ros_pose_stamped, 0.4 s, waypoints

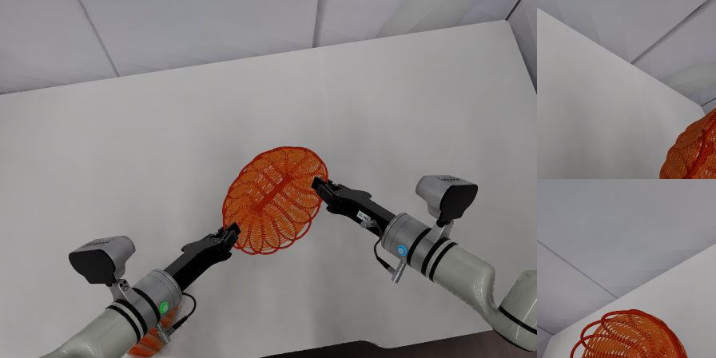R 397 -96 164, 72 56 -40, 15 -70 -70, 8. L 351 54 143, 57 -65 -50, -18 -69 70, 11. Camera 156 24 916, 33 -5 -94, -15 -99 0
right_pose: {position: {x: 0.3965, y: -0.0959, z: 0.1642}, orientation: {x: -0.834, y: 0.086, z: -0.393, w: 0.378}}
right_gripper: {position: 0.0083}
left_pose: {position: {x: 0.3513, y: 0.0542, z: 0.1430}, orientation: {x: 0.864, y: 0.037, z: 0.314, w: 0.391}}
left_gripper: {position: 0.0109}

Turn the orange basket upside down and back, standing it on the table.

right_pose: {position: {x: 0.3304, y: -0.0920, z: 0.0959}, orientation: {x: -0.881, y: 0.141, z: -0.266, w: 0.366}}
right_gripper: {position: 0.0029}
left_pose: {position: {x: 0.2815, y: 0.0562, z: 0.0885}, orientation: {x: 0.902, y: 0.097, z: 0.181, w: 0.380}}
left_gripper: {position: 0.0040}
